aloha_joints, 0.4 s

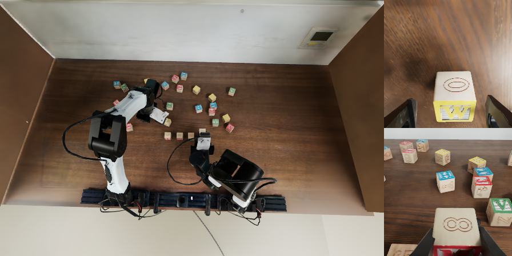R joints 53 104 14 68 49 18, 290 -76 76, 97 5 -25, 5 -100 0, 30. L joints -13 118 84 -53 -14 94, 388 208 36, 8 23 -97, -97 26 -2, 56. Camera -9 -43 933, 36 2 -93, 4 -100 0
[-0.226, 2.065, 1.462, -0.923, -0.248, 1.645, 0.55, 0.925, 1.816, 0.239, 1.178, 0.856, 0.311, 0.29]

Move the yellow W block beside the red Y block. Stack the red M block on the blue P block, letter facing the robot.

[-0.226, 2.105, 1.461, -0.917, -0.251, 1.645, 0.55, 0.914, 1.937, 0.234, 1.289, 0.857, 0.306, 0.19]
